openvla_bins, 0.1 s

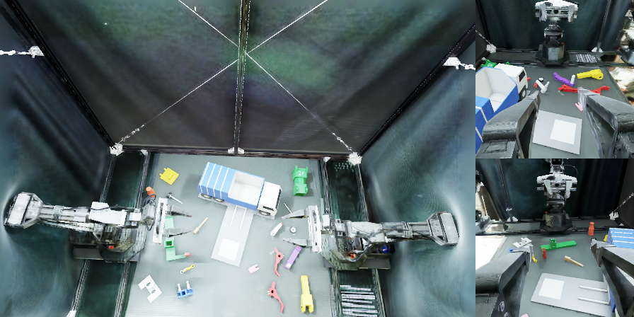R 161 235 945, -100 -4 -3, 2 -89 46, 63. L -166 220 964, 99 7 10, -1 86 -51, 43. Camera 1257, 3 -44 -90

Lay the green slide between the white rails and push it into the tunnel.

128 128 128 128 128 128 255 129 135 136 126 115 136 170
